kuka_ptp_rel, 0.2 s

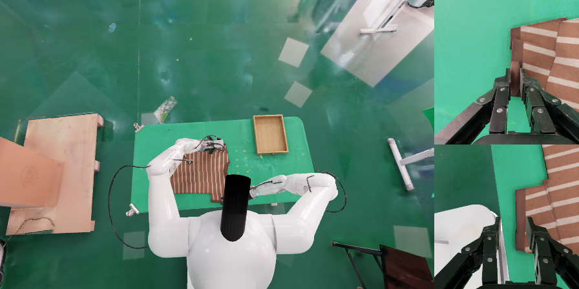R joints 83 -48 -113 84 -42 -23 2, 171 -1 47, -12 69 -71, 95 -12 -27, 32. L joints -96 75 93 -43 86 34 -21, 542 35 39, 32 -39 -86, -94 -9 -31, 12. Camera 30 54 1437, 35 -2 -94, -3 -100 1

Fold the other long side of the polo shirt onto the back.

R: GRIP(33.2)
L: PTP_REL {A1 -4.87, A2 -2.74, A3 0.75, A4 -6.19, A5 -0.94, A6 6.20, A7 -4.41}
L: GRIP(0.0)
